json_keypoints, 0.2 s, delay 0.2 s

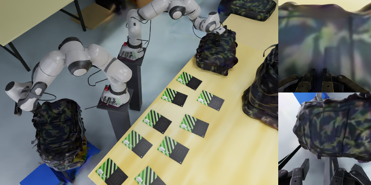R -476 -571 243, 13 3 -99, -48 88 -4, 49. L 736 547 128, 38 -3 -93, -2 -100 3, 17. Camera 411 -1104 1517, -17 56 -81, 97 24 -4
{"right": {"points": [-491.5, -574.1, 361.4, -459.0, -601.1, 243.8, -492.2, -540.3, 241.2]}, "left": {"points": [690.8, 550.9, 239.5, 735.6, 528.2, 129.0, 736.2, 565.3, 127.8]}}

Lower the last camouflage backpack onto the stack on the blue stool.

{"right": {"points": [-478.9, -570.3, 357.9, -450.9, -594.5, 238.6, -483.8, -533.8, 238.6]}, "left": {"points": [688.9, 549.4, 281.5, 733.5, 538.1, 170.2, 733.8, 558.1, 170.1]}}
